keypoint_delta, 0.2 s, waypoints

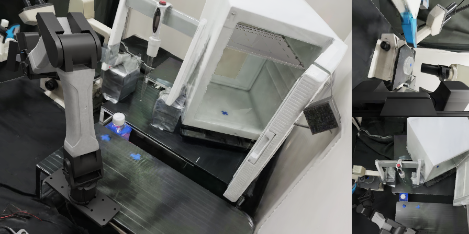R -219 584 916, 9 38 92, 2 -93 38, 46. Camera 685, 17 60 78, 96 -27 0

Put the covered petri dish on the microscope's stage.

R501502499501507496500500501
